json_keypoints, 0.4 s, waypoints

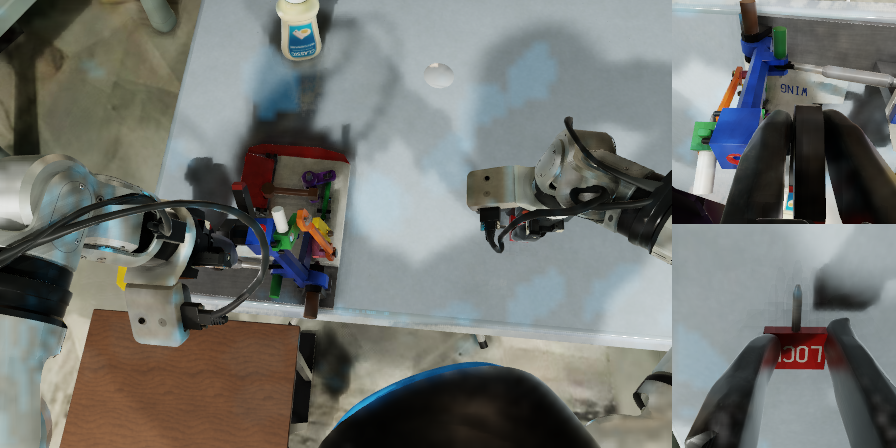R 254 -267 38, -2 2 -100, 91 -42 -3, 33. L 295 93 162, 5 -32 -95, 42 87 -27, 12. Camera 111 33 661, 33 -11 -94, -32 -95 0
{"right": {"points": [257.1, -269.1, 157.8, 230.1, -255.8, 38.6, 278.5, -278.2, 37.1]}, "left": {"points": [289.5, 131.2, 275.7, 302.1, 106.6, 157.8, 288.6, 78.9, 166.5]}}

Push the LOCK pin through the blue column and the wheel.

{"right": {"points": [257.3, -269.0, 157.7, 245.4, -262.7, 38.0, 263.5, -271.1, 37.5]}, "left": {"points": [273.4, 137.8, 269.2, 296.3, 101.8, 156.6, 288.1, 84.4, 162.3]}}
